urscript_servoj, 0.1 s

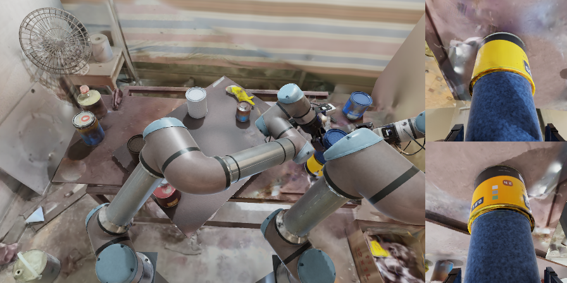R joints 33 -76 90 -67 -60 -147, 455 -514 239, 14 72 -68, -98 18 -1, 88. L joints 32 -49 66 -141 -116 34, 468 -432 235, -12 -67 -74, 98 -18 0, 87. Camera -122 34 1061, 57 -1 -82, 2 -100 3
servoj([0.5809, -1.3205, 1.5762, -1.1729, -1.0484, -2.5590]) # right
rq_move(0) # right
servoj([0.5529, -0.8530, 1.1437, -2.4590, -2.0307, 0.5972]) # left
rq_move(0) # left

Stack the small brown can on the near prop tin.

servoj([0.5623, -1.3366, 1.4316, -1.0264, -1.0431, -2.5423]) # right
servoj([0.5833, -0.9564, 1.1461, -2.3467, -2.0453, 0.6230]) # left
